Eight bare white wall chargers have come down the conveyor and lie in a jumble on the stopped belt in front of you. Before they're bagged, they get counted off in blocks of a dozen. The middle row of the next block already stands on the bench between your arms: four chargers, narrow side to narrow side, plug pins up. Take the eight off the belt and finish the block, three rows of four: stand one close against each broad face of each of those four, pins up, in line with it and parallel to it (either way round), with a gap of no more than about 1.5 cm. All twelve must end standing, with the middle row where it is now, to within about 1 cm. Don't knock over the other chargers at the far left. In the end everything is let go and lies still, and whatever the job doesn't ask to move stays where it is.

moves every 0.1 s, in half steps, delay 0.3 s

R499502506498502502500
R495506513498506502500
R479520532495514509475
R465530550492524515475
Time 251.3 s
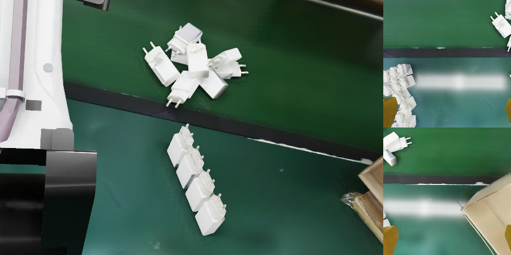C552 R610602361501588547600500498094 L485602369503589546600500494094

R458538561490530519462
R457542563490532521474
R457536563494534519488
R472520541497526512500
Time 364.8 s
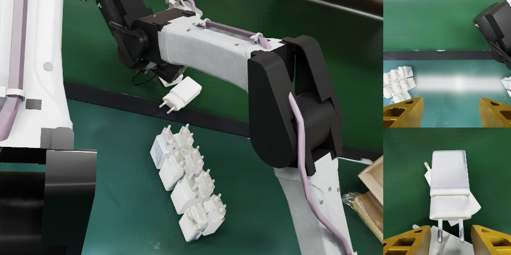C552 R538668417541562567585500447034 L485601370503588547600500494047

R498496502
hold
hold
hold
R500498500500500498465
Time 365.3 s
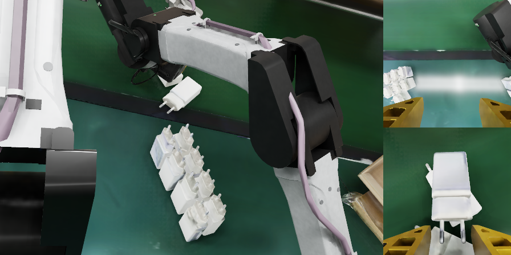C552 R537667417541562567585501447034 L485601370503588547600500494047

R500498500500498498465
R498478504502500502480
R497456506504500504479
R496424504505500508479
R498396504505502509490
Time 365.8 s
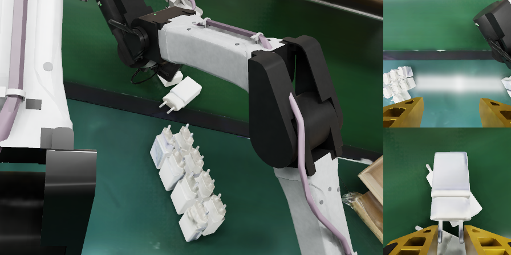C552 R537667417541562567585501447021 L485601370503588547600500494047

R502380498498506520490
R504364496496510535490
R510378485493514545490
R517400472488516552490
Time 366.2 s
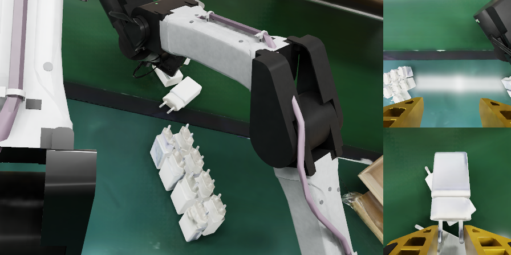C552 R538663416543564564585497447021 L485601370503588547600500494047

R521424455481516550490
R522440445477516551490
R519446439475514551490
R521446435473514551490
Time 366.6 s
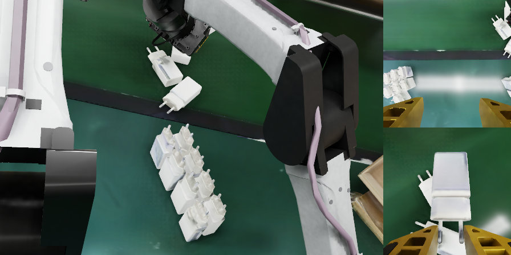C552 R542651412537577552580502440021 L485601370503588547600500494047

R523452431471514549490
R522462429469514550490
R522470427469512550490
R520472423467510548490
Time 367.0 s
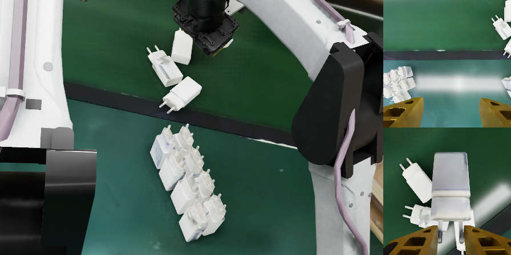C552 R548645405523590536573509432021 L485601370503588547600500494047

R517470422467508548490
R516470424469508550490
R514474424469508550490
R514478424467508550490
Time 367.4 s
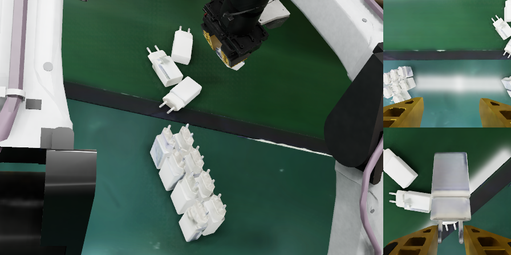C552 R554642396506598518564510424021 L485601370503588547600500494047

R512482424467508550490
R512484424469506550490
R508486429469506550490
R504484431472506551490
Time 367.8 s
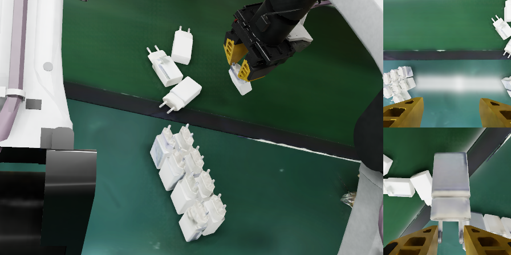C552 R560641387486599501554509416021 L485601370503588547600500494047

R487492441472508551490
R474496449475506551490
R468492461485504542490
R464494468490502533490
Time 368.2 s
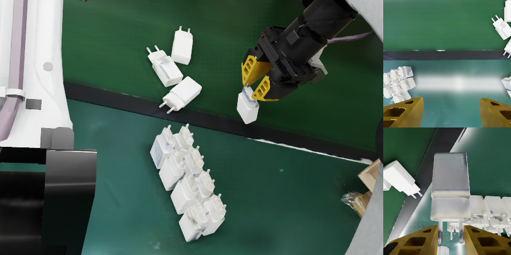C552 R565642379469594487546503411021 L485601370503588547600500494047

R467496475493500525490
R469498477494500521490
R472500481496500519490
R474502481494500517490
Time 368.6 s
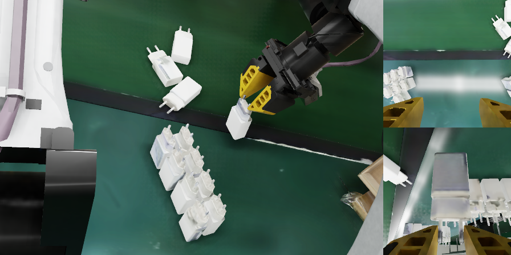C552 R563644374452585478541499409021 L485601370503588547600500494047

R476502481496500517490
R474502483496500515490
R474504481495500513490
R478500484497500510490
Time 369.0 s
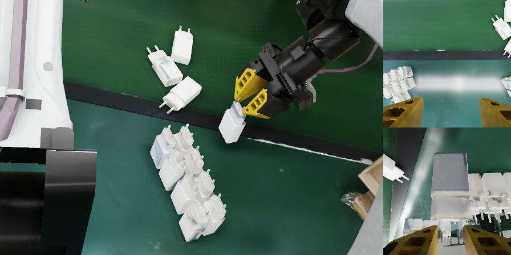C552 R562645373448582476540499408021 L485601370503588547600500494047

R482498484497500508490
R482496484497498508490
R482496484497498508490
R482496484497498508490
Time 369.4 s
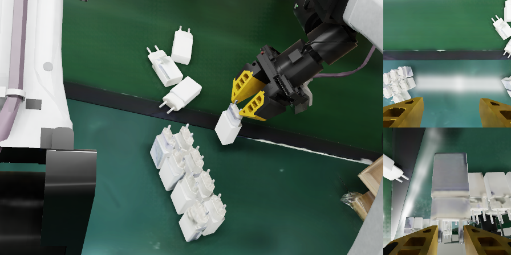C552 R561647373446581476540499408021 L485601370503588547600500494047

R482496484497498508490
R485496488499498508490
R489494491501500506490
R494492497
R498490498
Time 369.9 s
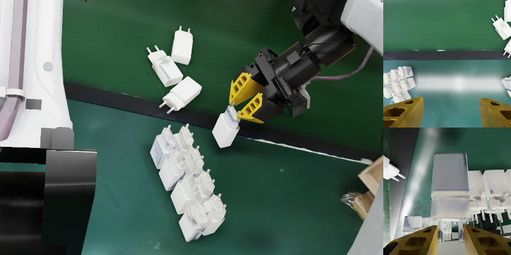C552 R560647371445580475540498408021 L485601370503588547600500494047

R500488500
R500492500
R500496500
hold
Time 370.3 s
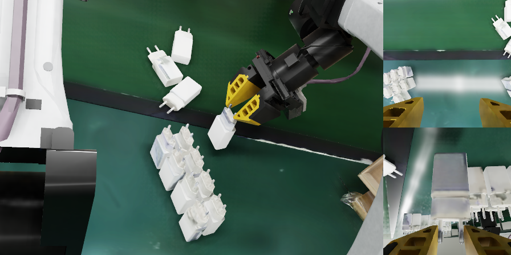C552 R559647371443578474540498408021 L485601370503588547600500494047

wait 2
R489510495502498500490
R477516489
R470520483502498500490
R472520483
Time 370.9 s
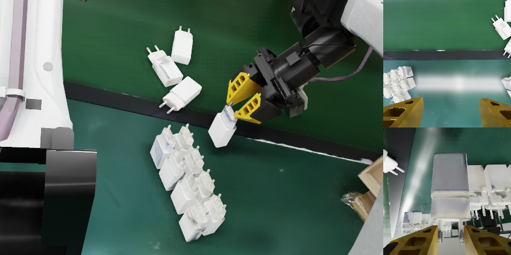C552 R558646371443579476540500408021 L485601370503588547600500494047

R476516487
R485512490
R487510493
R487508495
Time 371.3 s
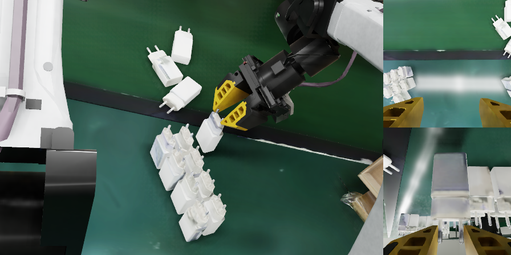C552 R554650368444579476542503409021 L485601370503588547600500494047

R487508495
R489506493
R491508495
R494510497
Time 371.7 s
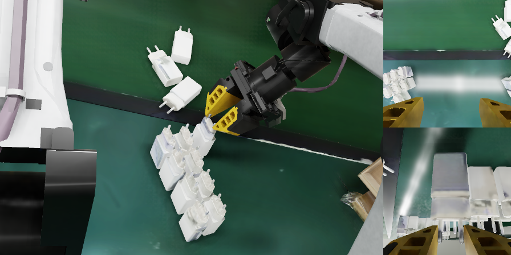C552 R551652367444579476541502409021 L485601370503588547600500494047

R496506498
hold
hold
hold
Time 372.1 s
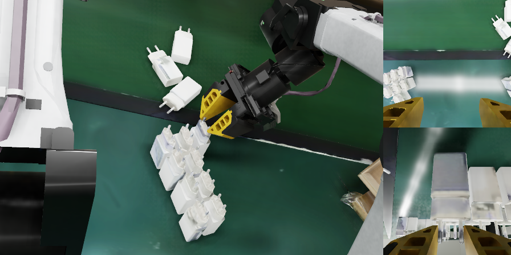C552 R550654367444579476541502409021 L485601370503588547600500494047

R500504500500500502490
R500508502
R500508500500500502523
R500504500500500502523
R502504500500500502519
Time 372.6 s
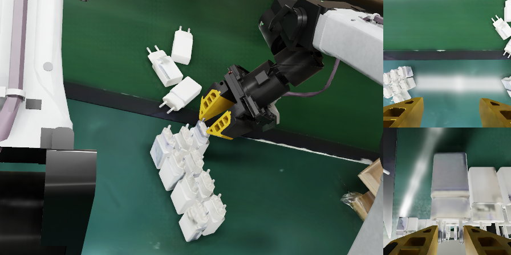C552 R550654367443579476541502409021 L485601370503588547600500494047

hold
R504502500
R504502502
R504500502
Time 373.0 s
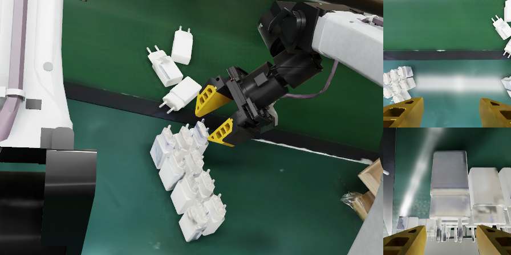C552 R549655366442578477541503409043 L485601370503588547600500494047

R507488507504498500500 L504508504498502498500
R511474513506498499500 L511516507
R520450518512498499500 L528532521496502498500
R529426525516496498500 L544548535492502499500
R534424530524494495500 L551562543488500499500
R536434530529488493500 L549568545488496499500
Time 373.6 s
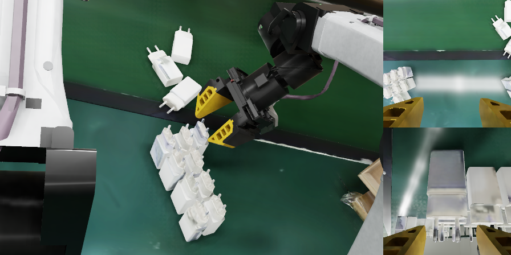C552 R549654366443578475541502409043 L486601371503588548600500494047

R535450524527486491500 L545564541490494501500
R539464522529486489500 L545560539490494501500
R543472521531484489500 L547558543492494501500
R544476519529484487500 L545558543492494501500
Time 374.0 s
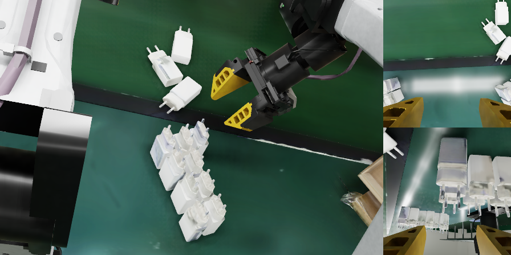C552 R553643368443580480544509411043 L495608379505589546599500490047

R546478519529484487500 L547558543492494501500
R546478519529482487500 L549556545492494501500
R546478519529484489500 L547552545492494501500
R548478519531482489500 L547548547494494501500
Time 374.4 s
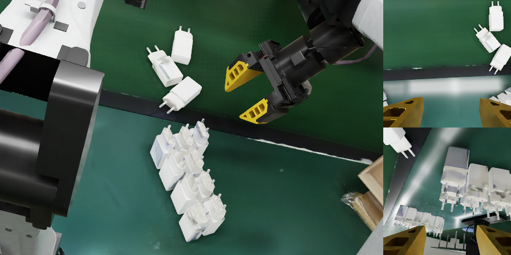C552 R558640369447584486550518416043 L504615387505589545599499490047

R548478519531482489500 L550538555
R548482515527482487500 L550532555
R548484517527482487500 L550536553500496500500
R550484519529482487500 L550540553
